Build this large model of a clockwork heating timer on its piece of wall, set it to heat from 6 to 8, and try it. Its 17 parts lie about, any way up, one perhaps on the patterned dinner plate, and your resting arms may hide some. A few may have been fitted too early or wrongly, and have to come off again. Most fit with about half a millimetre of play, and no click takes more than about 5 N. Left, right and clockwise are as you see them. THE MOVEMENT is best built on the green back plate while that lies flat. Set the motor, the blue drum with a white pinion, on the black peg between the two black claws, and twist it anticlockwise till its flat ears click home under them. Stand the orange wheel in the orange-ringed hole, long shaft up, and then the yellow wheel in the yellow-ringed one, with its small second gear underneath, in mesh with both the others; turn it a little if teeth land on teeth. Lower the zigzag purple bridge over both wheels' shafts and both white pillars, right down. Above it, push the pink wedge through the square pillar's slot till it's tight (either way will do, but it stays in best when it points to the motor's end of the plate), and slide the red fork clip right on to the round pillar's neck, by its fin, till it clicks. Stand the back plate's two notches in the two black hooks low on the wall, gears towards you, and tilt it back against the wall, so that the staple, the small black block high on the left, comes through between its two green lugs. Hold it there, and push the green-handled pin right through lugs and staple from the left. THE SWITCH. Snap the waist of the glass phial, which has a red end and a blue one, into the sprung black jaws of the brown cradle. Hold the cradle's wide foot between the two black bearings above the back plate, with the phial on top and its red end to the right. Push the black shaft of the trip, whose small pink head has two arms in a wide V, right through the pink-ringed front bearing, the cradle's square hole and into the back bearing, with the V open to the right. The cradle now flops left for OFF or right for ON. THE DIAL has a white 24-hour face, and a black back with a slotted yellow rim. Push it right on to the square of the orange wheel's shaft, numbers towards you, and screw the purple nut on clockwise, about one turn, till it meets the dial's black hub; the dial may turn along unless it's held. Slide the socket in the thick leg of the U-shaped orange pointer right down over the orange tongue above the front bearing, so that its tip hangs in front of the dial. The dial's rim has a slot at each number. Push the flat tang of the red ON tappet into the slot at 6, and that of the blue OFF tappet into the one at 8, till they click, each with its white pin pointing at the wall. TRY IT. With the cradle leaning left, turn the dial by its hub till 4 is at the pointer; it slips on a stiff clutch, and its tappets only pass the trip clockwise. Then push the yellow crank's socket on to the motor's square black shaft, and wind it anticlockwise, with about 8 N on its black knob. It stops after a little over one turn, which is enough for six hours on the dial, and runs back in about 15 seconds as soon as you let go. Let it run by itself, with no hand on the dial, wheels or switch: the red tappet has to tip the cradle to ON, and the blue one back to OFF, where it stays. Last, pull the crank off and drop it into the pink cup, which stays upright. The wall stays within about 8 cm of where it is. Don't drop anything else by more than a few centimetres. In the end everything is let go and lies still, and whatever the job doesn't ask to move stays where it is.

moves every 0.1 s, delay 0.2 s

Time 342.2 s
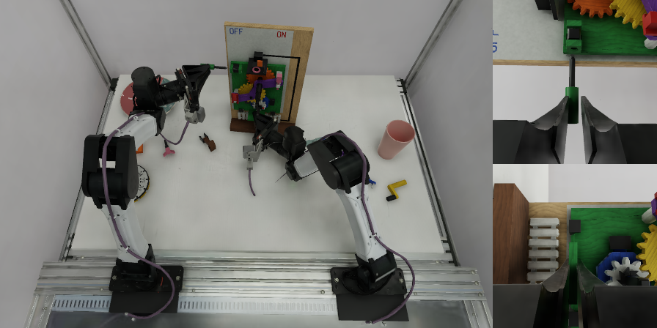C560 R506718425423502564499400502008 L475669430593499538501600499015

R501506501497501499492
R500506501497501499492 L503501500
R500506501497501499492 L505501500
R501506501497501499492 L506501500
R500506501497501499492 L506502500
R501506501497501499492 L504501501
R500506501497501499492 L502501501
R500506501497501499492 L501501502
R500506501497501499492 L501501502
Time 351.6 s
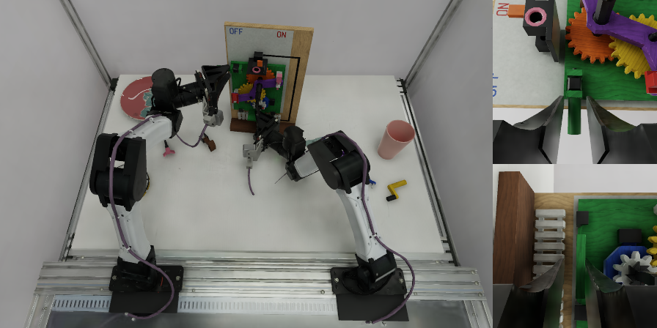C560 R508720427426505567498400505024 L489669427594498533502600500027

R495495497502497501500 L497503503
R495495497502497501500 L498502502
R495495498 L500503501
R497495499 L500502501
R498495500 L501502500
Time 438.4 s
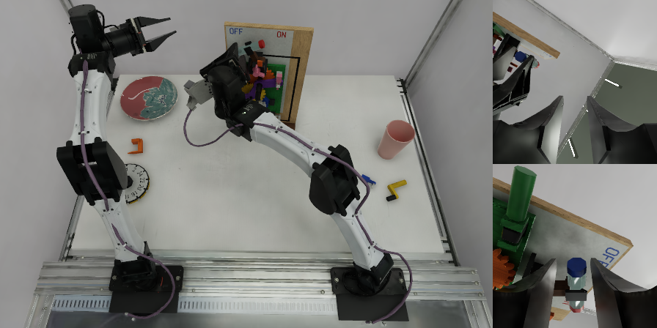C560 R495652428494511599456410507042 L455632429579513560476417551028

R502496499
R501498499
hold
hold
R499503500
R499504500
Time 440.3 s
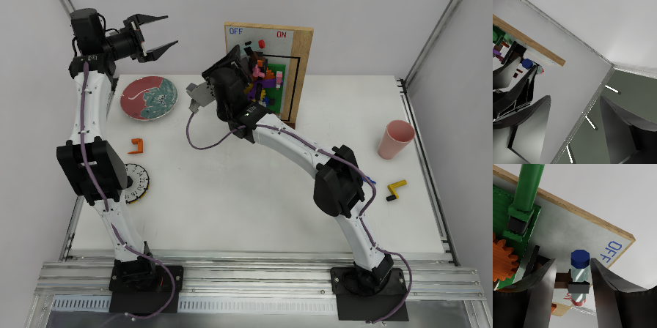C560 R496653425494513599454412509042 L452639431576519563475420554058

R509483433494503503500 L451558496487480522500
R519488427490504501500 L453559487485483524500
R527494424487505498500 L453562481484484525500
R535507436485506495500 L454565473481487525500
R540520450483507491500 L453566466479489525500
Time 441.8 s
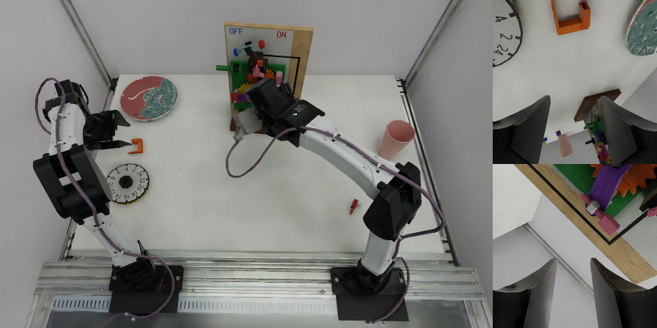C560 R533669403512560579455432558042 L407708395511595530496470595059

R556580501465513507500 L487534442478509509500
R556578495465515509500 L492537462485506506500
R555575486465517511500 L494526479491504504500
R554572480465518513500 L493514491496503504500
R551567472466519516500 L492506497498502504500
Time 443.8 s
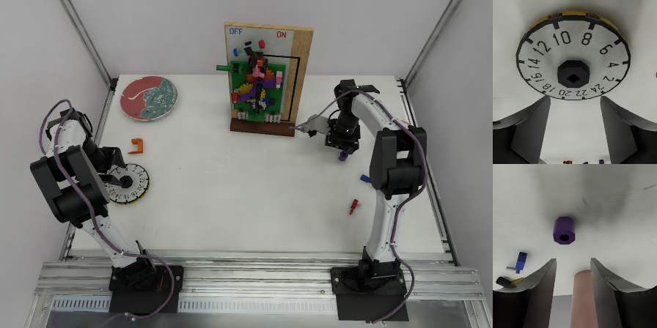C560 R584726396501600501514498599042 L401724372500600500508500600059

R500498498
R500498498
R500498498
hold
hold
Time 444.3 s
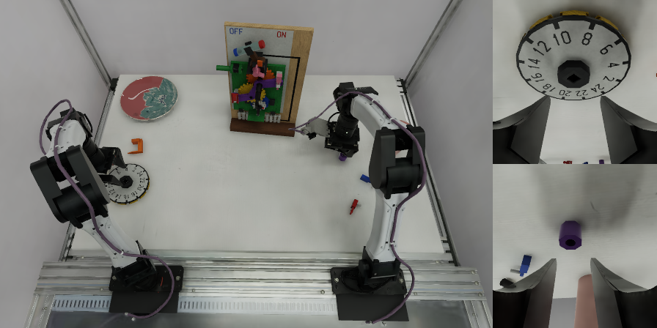C560 R584728395501600499515501599042 L402724372500600500508500600059

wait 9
R500498501
R499506501 L499507501
R499512501 L499513501
R498516501501501500500 L498517502
R498516504 L497518504
R498513506 L496513506
R499512507503501500500 L495511506
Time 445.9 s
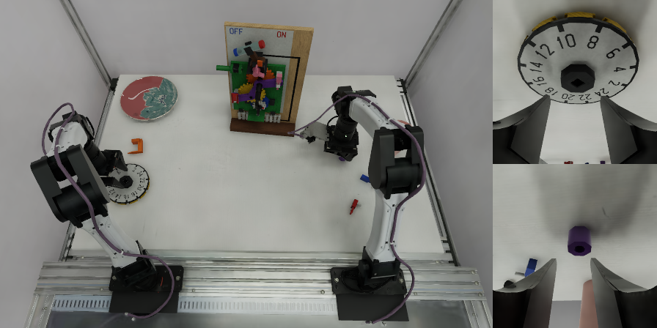C560 R583731393501600496514503599042 L402728370501600498508502600059

R499513507 L495509506
R499514506 L496511505
R499515505 L497512505
R499516505 L497512505
R500514504 L497508505
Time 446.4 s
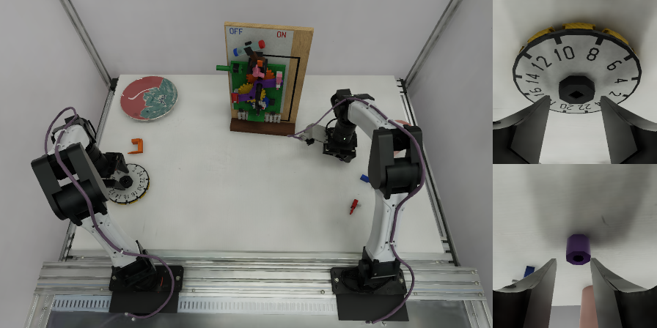C560 R583733393501600498514502599042 L402731371501600499508501600059

R500512504 L497505505
R500511504 L497502505
R500511503 L497502504
R500511503 L497502504
R500510502 L498502503
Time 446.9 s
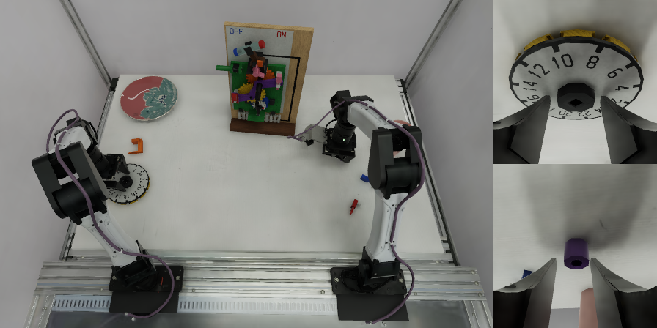C560 R583734394501600500513500599042 L402733371500600499508501600059

R500506501 L498501502
hold
hold
hold
hold
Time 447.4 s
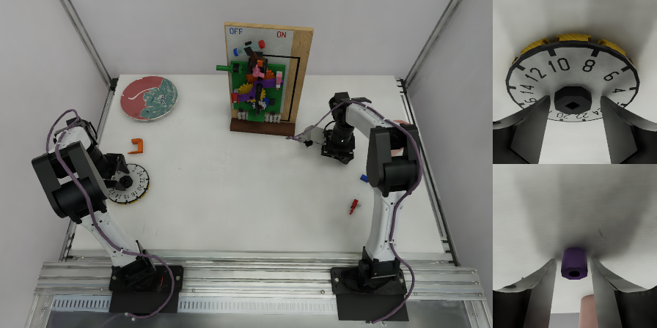C560 R583737394501600499515501599042 L401733372500600500508500600059

hold
R501499500500500500460 L500500500500500500460
R501499500500500500460 L500500500500500500460
R501499500500500500471 L500500500500500500460
R501499500500500500475 L500500500499500500460
R500499500500500500475 L500499500500500500460
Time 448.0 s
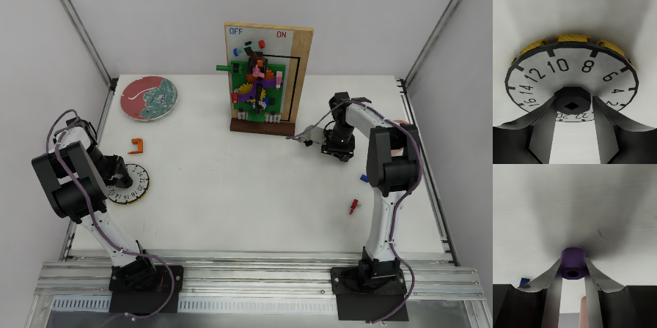C560 R583737394501600499515501599026 L401733372500600500508500600041

R500499501500500500475 L500499500500500500460
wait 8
R500487501 L501487501
R499476501501501501490 L502474501500500501490
R489467504505509507490 L510469515505505508490
R478463505509517514490 L519468528511510514490
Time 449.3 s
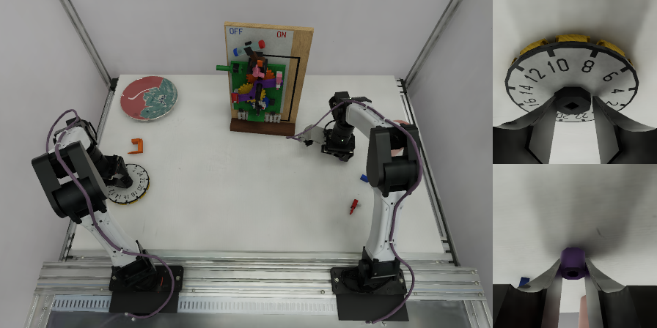C560 R583736395501600499515501599026 L401733372500600500508500600041

R462457508514526524490 L532467540518514520490
R450448512518532532490 L541465551525516524490
R441441514518534539490 L544463553530514524490
R436441513516534543490 L545463552533512523490
R434439509511530547490 L548458550536509519490
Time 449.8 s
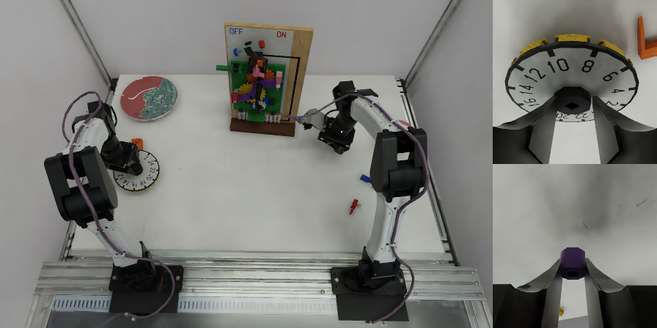C560 R575725397485598511538495592026 L413725381487598513526491596041

R434437506508526549490 L551451550539508517490
R435429501505521550490 L557443546541507512490
R436421497504517551490 L561436543544506509490
R438414489501512551490 L565430533545505504490
R441409482499507550490 L567425526546504500490
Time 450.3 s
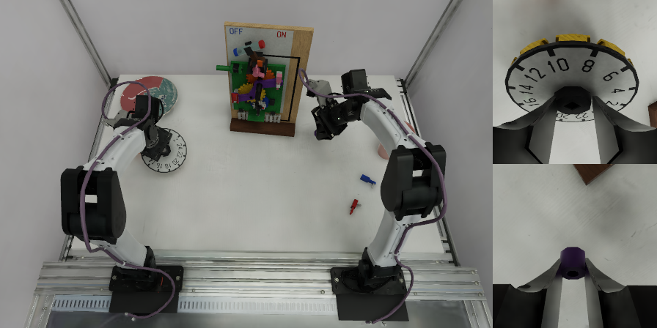C560 R556706399450580534568512572026 L436715393477585548550468581041

R446407473497501549490 L568420516546503494490
R451407465495497547490 L568415509546502490490
R464430471497495535490 L566412498545501484490
R476452480499494523490 L565408490544501480490
R486472490502495513490 L559408480542500475490
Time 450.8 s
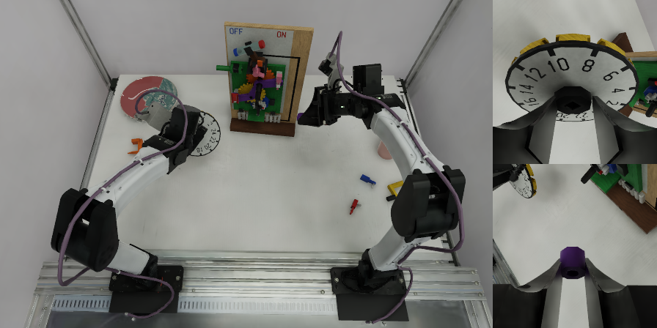C560 R539679393421547540561550561026 L465698395488559580561441553041

R492486494502496508490 L554409474539500471490
R494489495503496506490 L550424482535500468490
R495490496504496504490 L549439493532500466490
R497491496505497503490 L547468513529500466490
R498492498505498502490 L548492526526501467490
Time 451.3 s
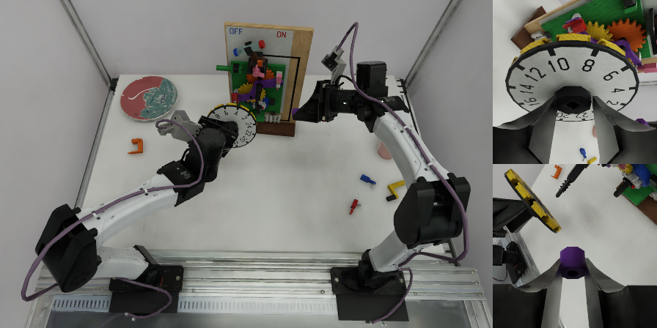C560 R534672390415537537552560560026 L491678385507528596551417520041

R499494498504499501490 L533491521521500473490
R500494499 L518473510518500477490
R500497500 L507448500517500477490
L503440498516500478490
L502451496513500482490
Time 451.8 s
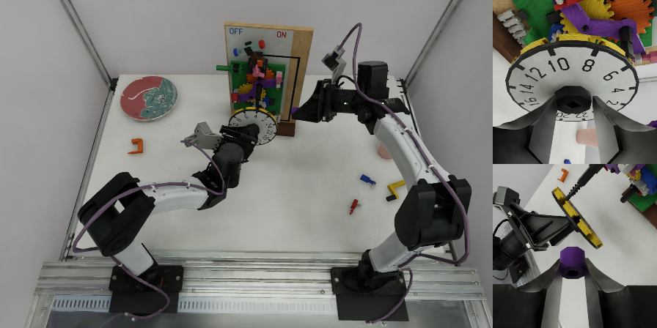C560 R534669390413533536549559564026 L504688392511513599537408508041

L501457496511500485490
L501460495510500486490
L500463495509500488490
L500469496508500490490
L499479498506500493490
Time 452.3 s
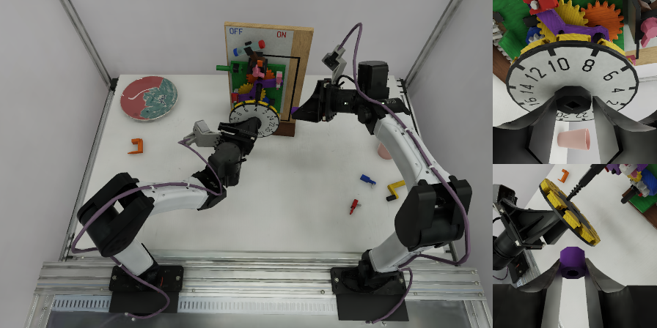C560 R534669390413533536549559564026 L505681391513505599529404502041

L499490500503499496490
hold
L500503500
L501505500
L501505500
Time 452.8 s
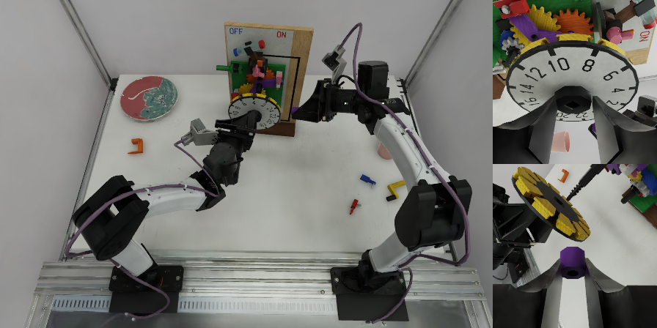C560 R534669390413533536549559564026 L504674391512499599521402496041

L501505500
L501505500
L501505500
L501504500
L501504500
L501504500
L501504500
L500504500
L500504501
L500504501
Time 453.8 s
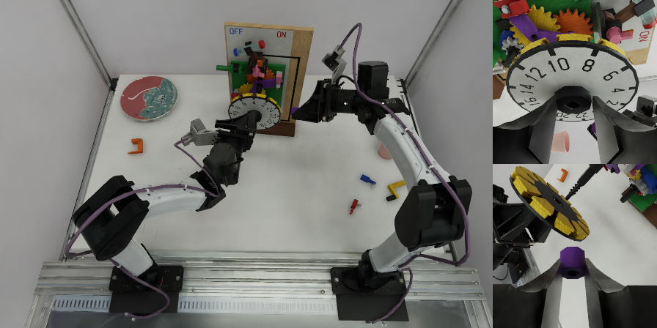C560 R534670389413534536549559564026 L504674391512499599521402496041

L501505503
L503506505
L504507507499500502490
L504505509
L503499508
L502494506
L502491506
L501490506
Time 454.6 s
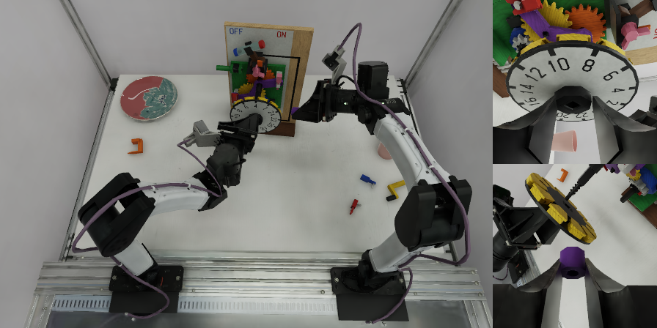C560 R534670390413534536549559564026 L505679392512502599525403499041

L501490506
L501490506
L502490504
L502492503
L500496502
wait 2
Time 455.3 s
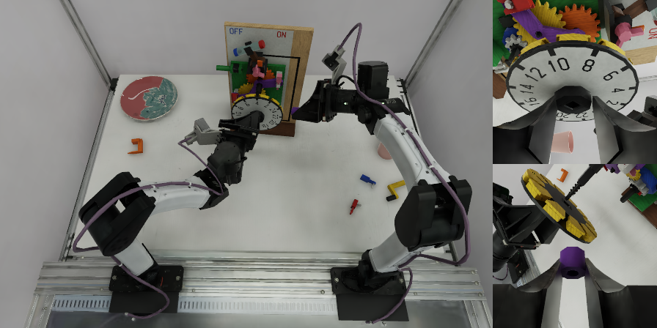C560 R534670390413534536549559564026 L506676393512500599523403497041

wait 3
L499498500
L498496501
L499496503
L499496506
L500496507
L501498508
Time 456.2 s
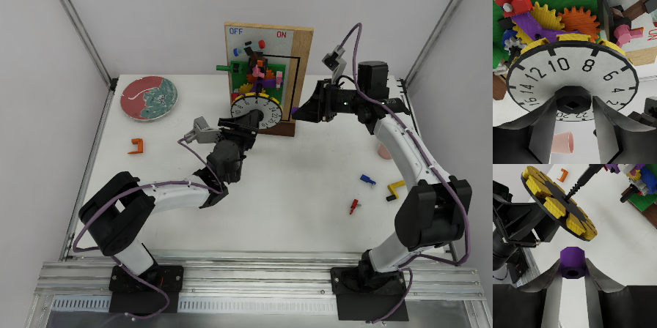C560 R534670390413534536549559564026 L506676393512500599523403497041

L502502505
L502503502
L501502500
hold
hold
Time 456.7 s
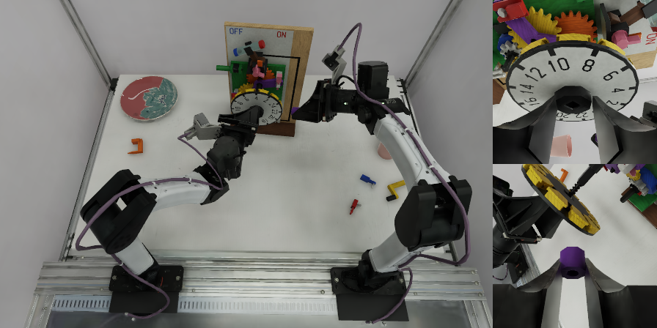C560 R534670390413534536549559564026 L506675396512499599523403497041

L501501503
L501500505
L501500508
L501500509
L501501509
L501501509
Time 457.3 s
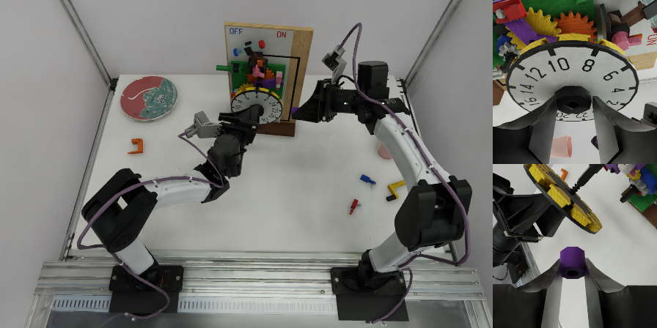C560 R534670390413534536549559564026 L506675397512500599523403497041

L501500506
L501500507
L502500507
L502500506
L501500504
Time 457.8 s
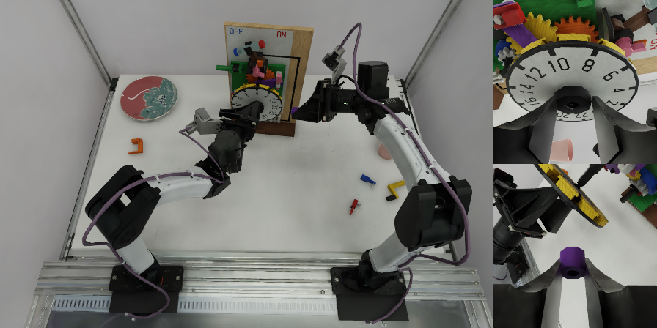C560 R534670390413534536549559564026 L506675400512500599524403497041

hold
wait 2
L500499502
L500499504499500498490
L500499506
L501499507
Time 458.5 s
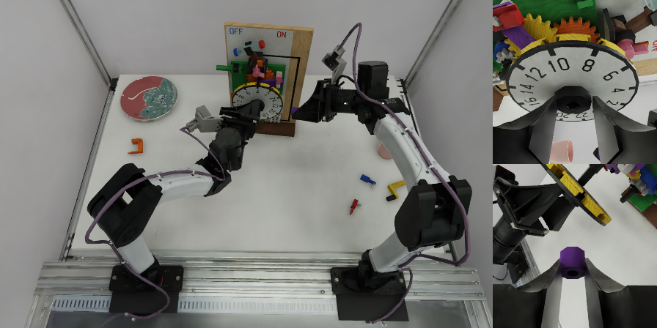C560 R534670390413534536549559564026 L507675402512500599524403497041

L501500507
L502500508
L502499508
L502499508
L501499507
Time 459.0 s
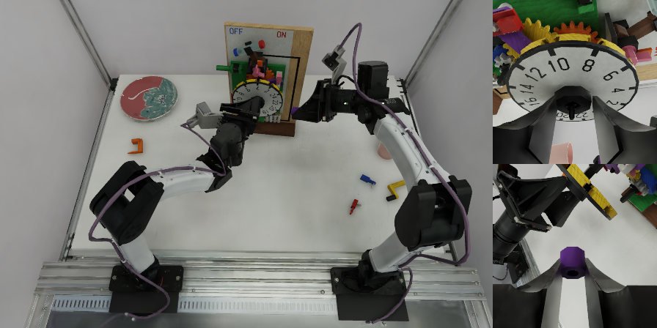C560 R534670390413534536549559564026 L507675405512501599523403498041

L501499507
L501499507
L501499508
L501499505
L501499503
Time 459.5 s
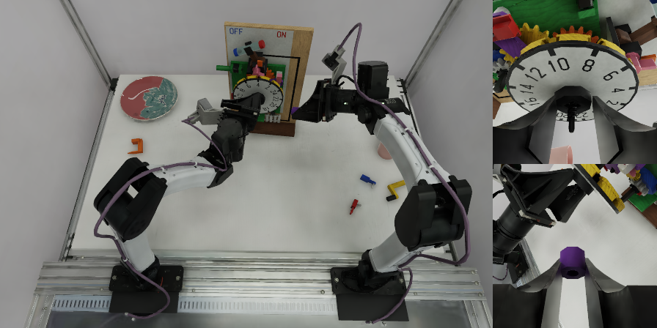C560 R534670390413534536549559564026 L507675408512501599523403498041

L500500500500500500490
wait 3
L500500499
L500500498
L500500498500500500516
L500500498500500500516
L500500498500500500516
hold
L500502498
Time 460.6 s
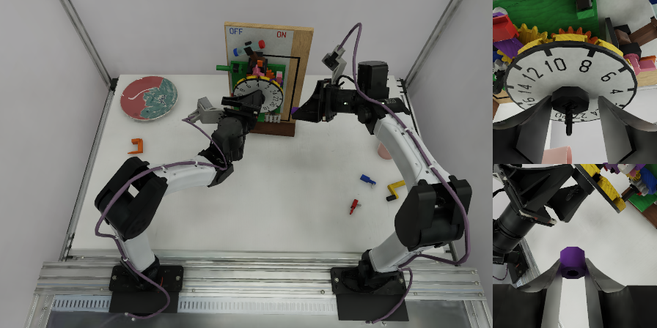C560 R534670390413534536549559564026 L508675408512501599523403498054

L500502498
L499502498
L499502499
L499502499
L499502499
L499502499
L498502499
L498502499
L499502499
L499502499
L499502499
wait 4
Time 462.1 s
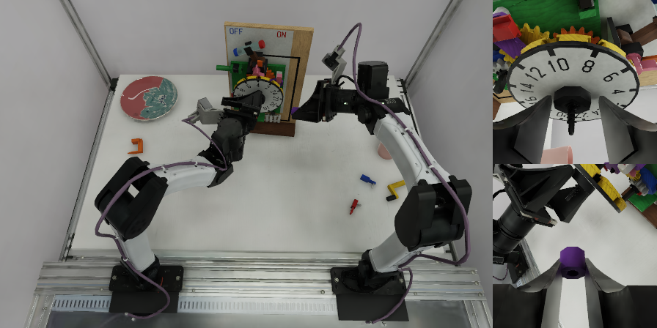C560 R534670390413534536549559564026 L507676408512501599523403498055

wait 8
L499500487
L497500475
R491509483511501491490 L495499470498503502500
R481519466523502482490 L498494471498506504500
R478524464533503474490 L495490484492515511500
R483516474542505471490 L492495494486524520500
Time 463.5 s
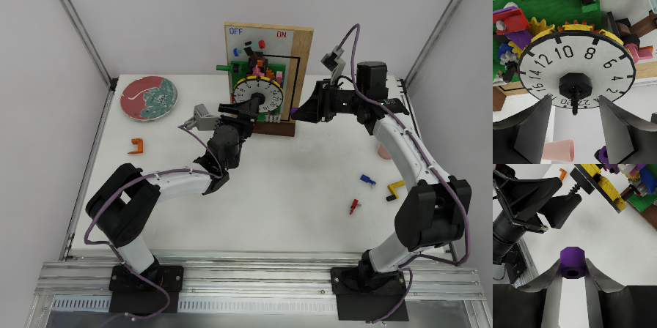C560 R532672388414536537551556565026 L505675401514501599524403498055

R493506508549509469490 L493498496479534524500
R498511529549512468490 L493494495475539524500
R497514543548514466490 L509491489470546520500
R497512549549514465490 L521493483466550518500
R497506548547515464490 L523491474463551512500
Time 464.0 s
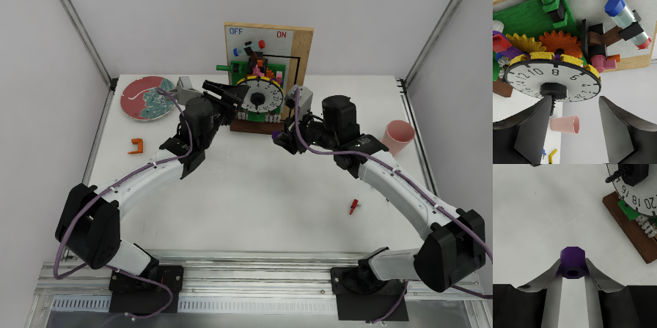C560 R520679378428542555559495581026 L497660402539518590539408502055

R498500543546517463490 L518496467459550508500
R499490531544518464490 L511516464463538506500
R500484522542519464490 L507525466471526505500
R504482509538521465490 L505532470479516504500
R507483499534524465490 L505525481486510503500
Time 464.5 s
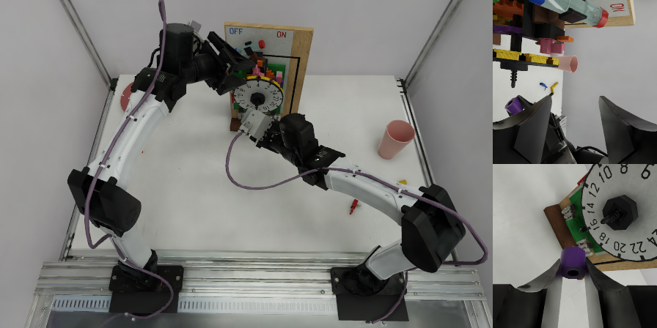C560 R512682389448535578549438561026 L502646401570541559547412506055

R509484490530526466490 L505515492492506501500
R511486484527528466490 L505511497495505501500
R513486489524529467490 L504508500497503501500
R514484494523531467490 L503504501
R516481520520533468490
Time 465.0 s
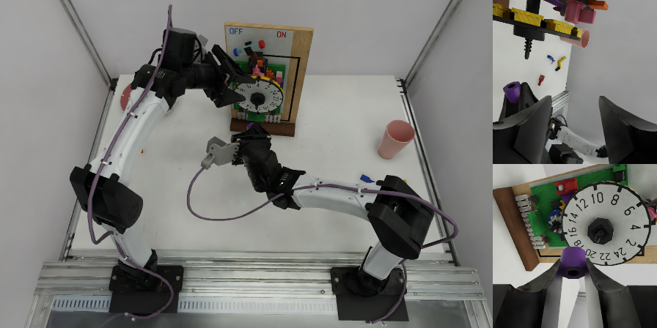C560 R505681385473520594520405526026 L502652395573551545550415515055

R517480541518534468490 L501496500
R519482535513527478490 L501495500
R523486521508519487490 L500497500
R524486505504513495490 L500498500
R517485500504508501490
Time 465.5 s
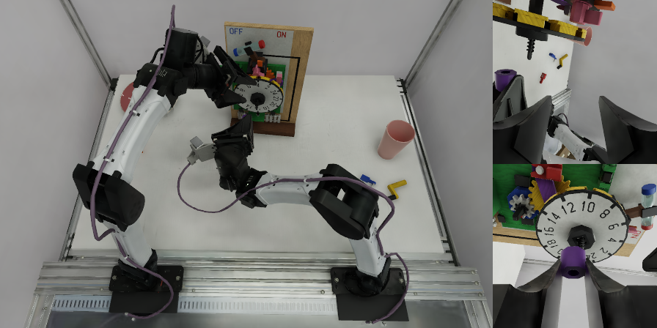C560 R503680393504504600483401505026 L502653395574552544551415515055

R513489499503506502490 L500498500
R512490500502505503490
R510493500502504503490
R507494500501503502490
R505495499
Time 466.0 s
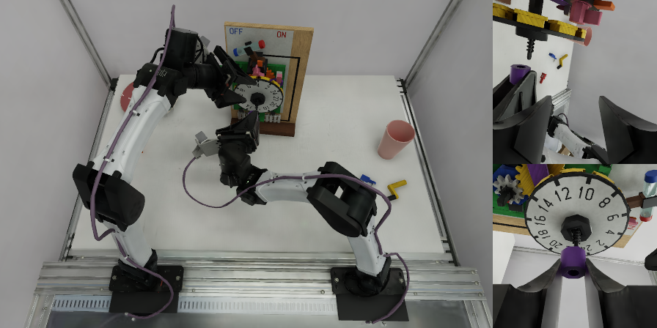C560 R506678394512501599480402503026 L502653395574551544551415515055

R503496500
R502496500
R502496500
R501496500
R501497500
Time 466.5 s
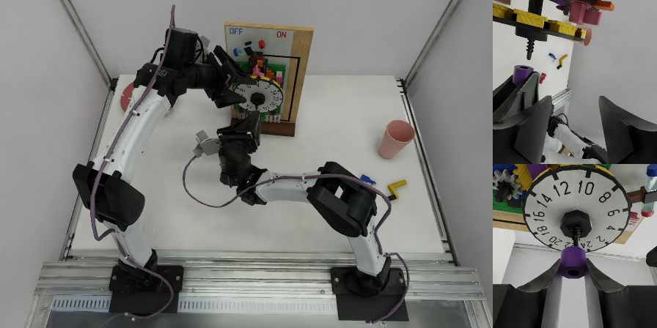C560 R507677394514500599481402503026 L502653395574551544550415515055

hold
hold
R500502501
R500502501
R499502501
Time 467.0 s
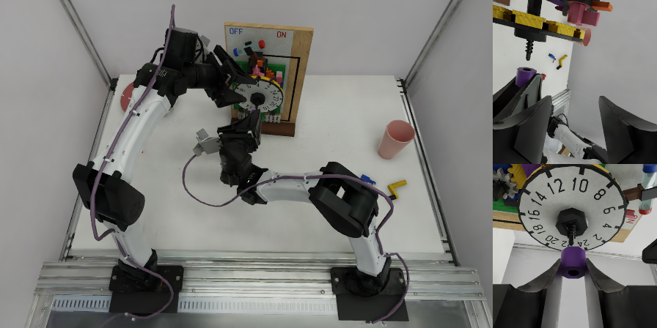C560 R508676394514500599482402502026 L502653395574551544550415514055

R499502500
R499502500
R499502500
R499502500
R499502500
R499502500
L500502500
hold
R500502503
R501502505
